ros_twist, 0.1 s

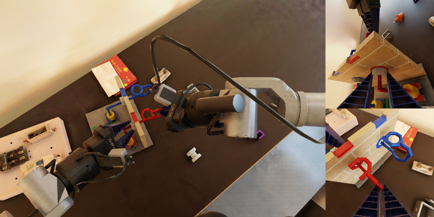R 419 -111 132, 49 49 -72, 72 -70 1, 7. L 413 -10 118, 37 -86 -35, -70 -1 -71, 30. Camera 191 -20 810, 32 -14 -94, -39 -92 0

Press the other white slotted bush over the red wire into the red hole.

right_twist: {linear: {x: 0.000, y: 0.000, z: 0.000}, angular: {x: 0.00, y: 0.00, z: 0.00}}
right_gripper: {position: 0.000}
left_twist: {linear: {x: 0.000, y: 0.000, z: 0.000}, angular: {x: 0.00, y: 0.00, z: 0.00}}
left_gripper: {position: 0.000}
